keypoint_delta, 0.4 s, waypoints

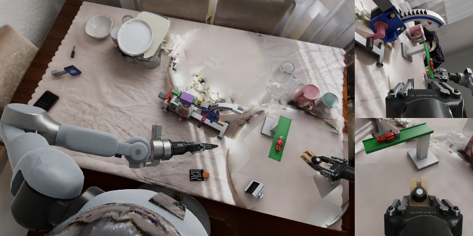R 549 934 159, -41 78 47, 76 1 65, 38. L 139 864 205, 94 31 14, 34 -90 -28, 26. Camera 1011, 0 94 35, 100 0 0

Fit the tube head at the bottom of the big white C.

R467457523533503525476501476 L501498497501494500499501505
